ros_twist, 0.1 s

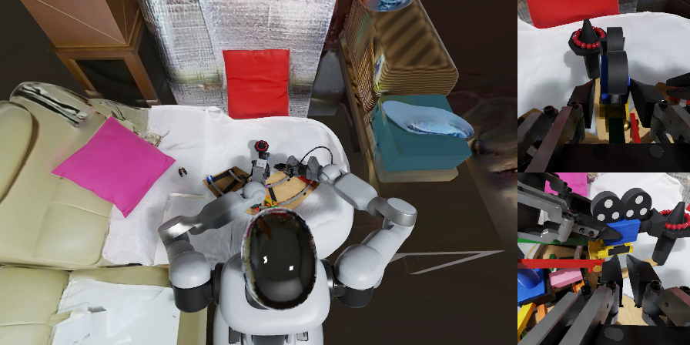R 596 -61 195, 41 80 -44, 88 -48 -5, 11. L 613 0 194, 81 -18 -56, -22 -98 -1, 38. Camera -80 34 1396, 47 -1 -88, -2 -100 -1

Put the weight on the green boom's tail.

right_twist: {linear: {x: 0.000, y: 0.000, z: 0.000}, angular: {x: 0.00, y: 0.00, z: 0.00}}
right_gripper: {position: 0.012}
left_twist: {linear: {x: -0.078, y: 0.020, z: 0.088}, angular: {x: 0.00, y: 0.00, z: 0.00}}
left_gripper: {position: 0.039}
